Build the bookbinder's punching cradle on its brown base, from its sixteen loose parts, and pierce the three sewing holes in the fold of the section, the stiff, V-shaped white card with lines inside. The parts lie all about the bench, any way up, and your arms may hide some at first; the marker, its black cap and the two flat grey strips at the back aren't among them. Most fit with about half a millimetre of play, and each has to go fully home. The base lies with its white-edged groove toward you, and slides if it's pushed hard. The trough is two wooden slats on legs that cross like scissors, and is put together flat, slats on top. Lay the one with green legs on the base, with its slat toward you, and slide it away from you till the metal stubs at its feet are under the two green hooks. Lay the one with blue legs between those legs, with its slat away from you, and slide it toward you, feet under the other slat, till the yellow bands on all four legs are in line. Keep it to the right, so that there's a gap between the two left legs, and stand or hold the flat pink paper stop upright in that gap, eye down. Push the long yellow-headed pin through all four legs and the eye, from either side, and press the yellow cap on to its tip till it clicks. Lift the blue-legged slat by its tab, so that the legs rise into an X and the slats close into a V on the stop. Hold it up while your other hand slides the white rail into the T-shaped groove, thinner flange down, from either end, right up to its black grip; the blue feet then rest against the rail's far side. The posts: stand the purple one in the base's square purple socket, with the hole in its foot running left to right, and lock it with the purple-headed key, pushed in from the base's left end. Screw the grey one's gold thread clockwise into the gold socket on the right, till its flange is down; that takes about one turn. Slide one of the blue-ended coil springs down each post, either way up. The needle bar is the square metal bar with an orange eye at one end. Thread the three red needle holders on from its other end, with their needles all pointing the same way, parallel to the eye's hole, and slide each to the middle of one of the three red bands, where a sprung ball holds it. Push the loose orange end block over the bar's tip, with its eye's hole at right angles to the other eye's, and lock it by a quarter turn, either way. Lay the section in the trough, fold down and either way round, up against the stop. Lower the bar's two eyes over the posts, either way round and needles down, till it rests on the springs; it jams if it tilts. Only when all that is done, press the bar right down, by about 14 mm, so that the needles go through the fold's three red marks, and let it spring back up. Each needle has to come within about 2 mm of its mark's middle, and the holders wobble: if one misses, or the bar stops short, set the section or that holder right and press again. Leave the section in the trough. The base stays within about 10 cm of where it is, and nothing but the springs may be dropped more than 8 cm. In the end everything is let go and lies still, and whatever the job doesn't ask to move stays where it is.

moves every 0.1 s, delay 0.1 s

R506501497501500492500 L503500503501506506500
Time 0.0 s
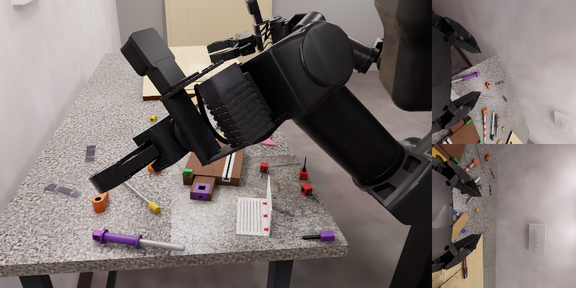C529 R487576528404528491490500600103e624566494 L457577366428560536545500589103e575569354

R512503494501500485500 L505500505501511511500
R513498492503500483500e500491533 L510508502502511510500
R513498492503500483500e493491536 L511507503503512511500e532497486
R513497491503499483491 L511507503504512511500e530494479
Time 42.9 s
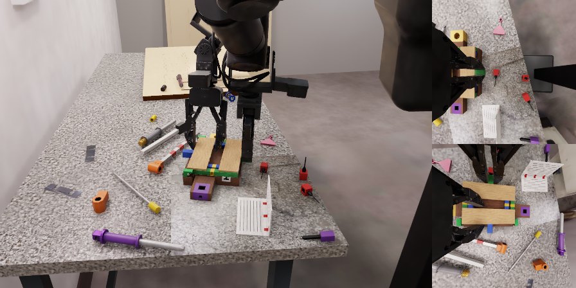C529 R492619452497597475401501515058e545518521 L519617441500600501485501401016e508505370

R497497499
R498497499
R497497499
R497497499
R497483497
R497468496
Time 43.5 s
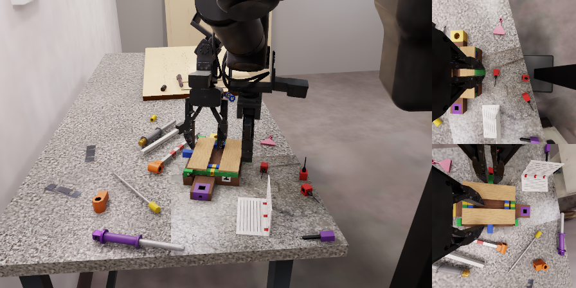C529 R493618452497597475401501515062e545517521 L519617441500600501485501401016e508505370

R494472495
R493487497 L499500500500500499515
R498496499 L499500500500500499515e501505496
R498497499 L500500500500499500512e501504496
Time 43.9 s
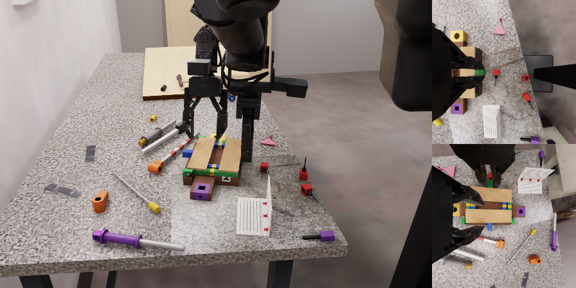C529 R492612451497597475401500515062e544514522 L519617441500600500485500401020e508506369

R498497499 L502500502501499500505
R498497499 L502499502
R498497499 L502499502
R498497499 L502499501
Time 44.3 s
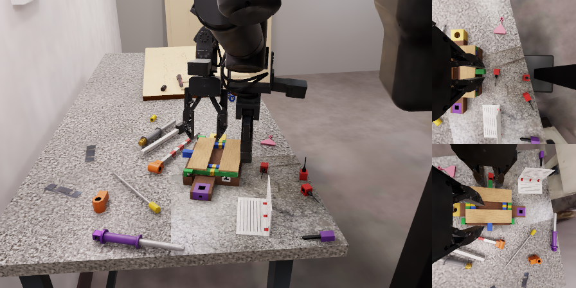C529 R492612451497597475401500515062e544514522 L518617441500600500485500401028e508506368

R498497499 L512488500
R498497499 L523477498
R498498499 L518479498503495496500
L507487497506488492500
L496492494507484492500e505510464
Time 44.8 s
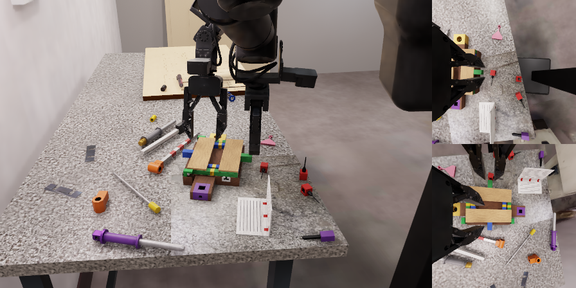C529 R492611451496597475401500515062e544514522 L522611440502600504492504400028e508505364

L497494492507484492500e507512463
L498496490507483491500
L496496490507483492500
L494496490507483493500
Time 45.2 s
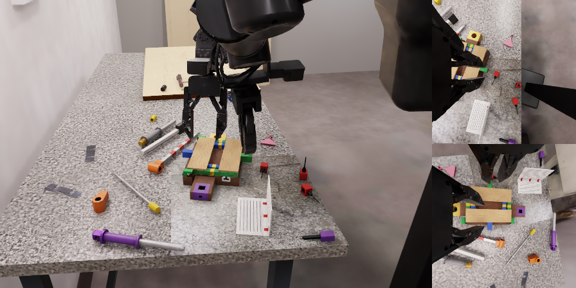C529 R492611451496597475401500515062e544514522 L518608438510598516517514402028e511508350

L494496489506483493500
L493497488506483493500
L492498489506483494500
L492498488506482495506
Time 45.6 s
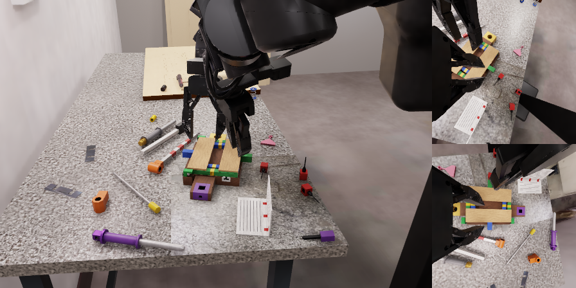C529 R492611451496597475401500515062e544514522 L513607433512595527542520412028e515510338

L492498489506482495506
L492498488505482494505
L491498488505482495500e517510478
L491499488504483495500e517510479
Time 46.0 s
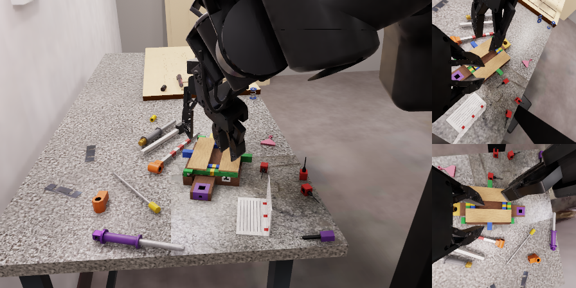C529 R492611451496597475401500515062e544514522 L506606428508592538565523428034e521511328

L493500488504482494500
L491500489504482496500
L490499488504482496500
R513495506506502498500 L491499489503483496500
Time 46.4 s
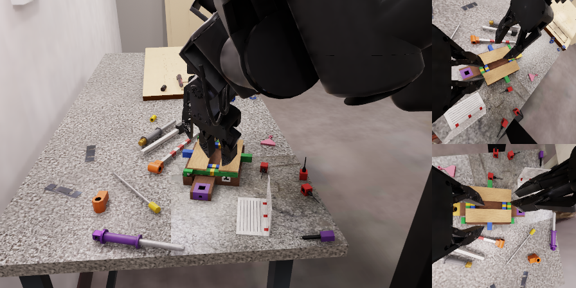C529 R492611451496597475401500515062e544514522 L500606423502590544583523450034e527514321

R526489512513503497500 L490500489502483496500
R520489506510501498500 L497499495502490497500
R521494505508500499500 L498500495501491498505
R529498512510502498500 L496500495501489497505
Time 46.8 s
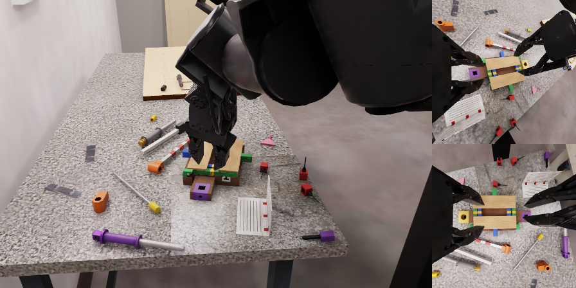C529 R499608455499599488402501519062e542512520 L494606418495589546593521469035e530514318

R535499510511502497500 L495499494501489497500
R535501510511502497500 L493500494501489497500
R536503510510501497500 L493501493501488497500
R536504510510501497500 L492501493501488497500
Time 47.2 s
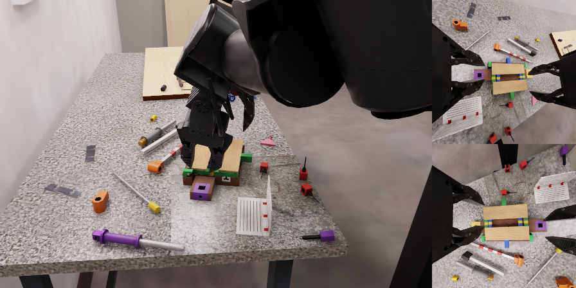C529 R513608461503600504403502522062e541514517 L490606414490589545597518486038e531515317

R529503516512502498506 L493500493500488497500
R528504518513503498506 L492501493499487497500e503508500
R528505518513502498505 L493501494500488497500e502509501
R528510519513502497500e488486479 L493502495500488496500
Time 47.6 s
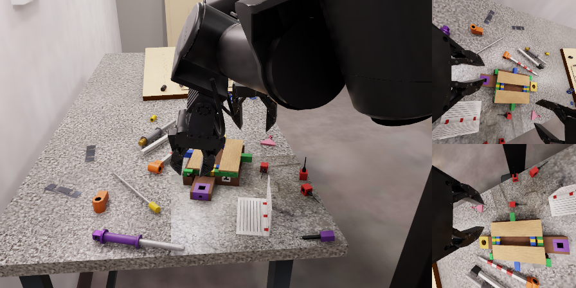C529 R527609465507598519403502526067e536510510 L485606410484590541599516505038e532516316

R527515519514503497500e486482472 L491503492499486496500
R518511520513502499500 L492500496500489497500
R507505512507500500500 L492502495499488496500
R501501505 L488503492498485495500
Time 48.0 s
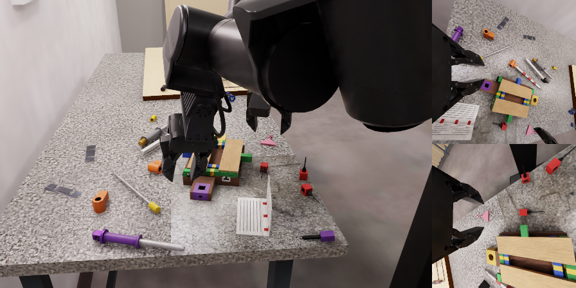C529 R537613471511593534404501529068e532505502 L480607405480591536596511524038e531518318

Re497490494 L486503492498483495500
Re497488493 L487503492498484495500
R498499503 L493502498499491496500
R499500503 L494503500499492496500
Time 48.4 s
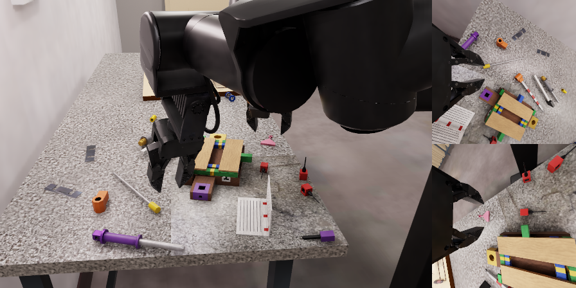C529 R537613471511593535404501529068e531502500 L473609400478594527589507545038e529521322

L495504499499491495500
L495503500499492496500
Re498494495 L497502501499494497500
Re498493495 L499503503499495496500
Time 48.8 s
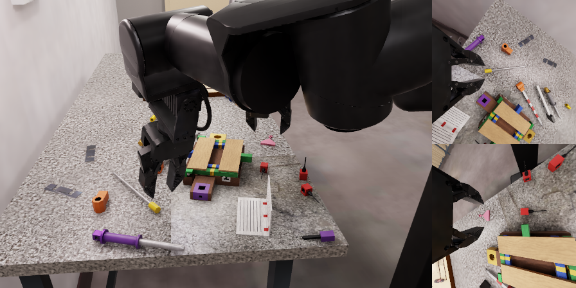C529 R537614471511593535404501530068e531502500 L470610397480595522583505556038e527522326

L499504503499494496500
L499504504500494496500
L499505504500494496500
L499505503499494496500
